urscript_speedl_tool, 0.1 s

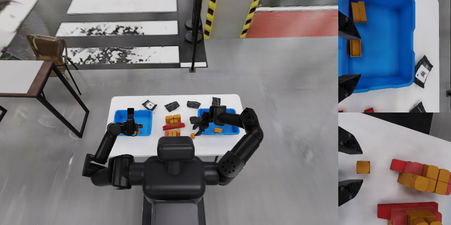R 177 1335 626, -34 94 -7, -22 0 98, 46. L -274 1253 643, 0 86 51, 100 0 0, 61. Camera 1437, -2 86 52, 100 2 0

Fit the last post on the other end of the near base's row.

speedl(in_tool([0.000, 0.000, 0.000, 0.00, 0.00, 0.00]), a=5) # right
rq_move(140) # right
speedl(in_tool([0.000, 0.000, 0.000, 0.00, 0.00, 0.00]), a=5) # left
rq_move(105) # left
